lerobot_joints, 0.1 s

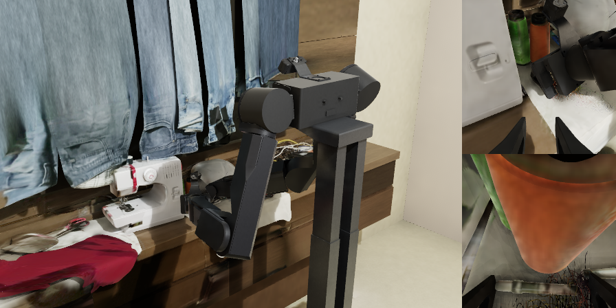R joints -25 -13 40 -48 -15 -31 24, 520 71 14, 74 10 -66, 14 -99 1, 80. L joints -9 -24 -11 97 20 -19 -16, 385 178 108, 78 -49 -38, -53 -84 0, 24. Camera -986 1161 906, 72 -61 -34, -64 -76 0
{"right_j1.pos": -24.6, "right_j2.pos": -13.4, "right_j3.pos": 40.3, "right_j4.pos": -47.6, "right_j5.pos": -15.0, "right_j6.pos": -30.9, "right_j7.pos": 24.3, "right_grip.pos": 80, "left_j1.pos": -8.7, "left_j2.pos": -24.4, "left_j3.pos": -10.6, "left_j4.pos": 97.1, "left_j5.pos": 19.9, "left_j6.pos": -19.5, "left_j7.pos": -15.5, "left_grip.pos": 24}

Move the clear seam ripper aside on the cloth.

{"right_j1.pos": -24.5, "right_j2.pos": -13.5, "right_j3.pos": 40.5, "right_j4.pos": -47.3, "right_j5.pos": -14.7, "right_j6.pos": -31.2, "right_j7.pos": 24.4, "right_grip.pos": 79, "left_j1.pos": -8.7, "left_j2.pos": -24.4, "left_j3.pos": -10.6, "left_j4.pos": 97.1, "left_j5.pos": 19.9, "left_j6.pos": -19.5, "left_j7.pos": -15.5, "left_grip.pos": 26}
